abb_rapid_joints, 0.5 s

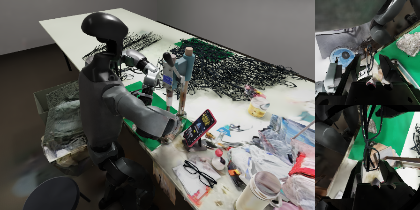R joints 63 -102 -38 -33 4 -21 27, 137 -158 85, 10 53 -84, 85 40 35, 35. L joints -101 26 -94 6 9 -60 -30, 96 -74 117, -60 -39 -70, 45 56 -70, 41. Camera -157 -570 665, 43 62 -65, 82 -57 0
T_ROB_R: MoveAbsJ [63.1,-102.3,-37.6,-33.0,3.7,-20.8,26.7], vmax, fine, tool0;
T_ROB_R: g_MoveTo 35.3;
T_ROB_L: MoveAbsJ [-101.1,26.3,-93.7,5.7,8.6,-59.7,-30.0], vmax, fine, tool0;
T_ROB_L: g_MoveTo 41.4;

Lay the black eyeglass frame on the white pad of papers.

T_ROB_R: MoveAbsJ [79.6,-100.0,-54.8,-6.7,4.2,-33.8,34.2], vmax, fine, tool0;
T_ROB_R: g_MoveTo 0.0;
T_ROB_L: g_MoveTo 42.5;
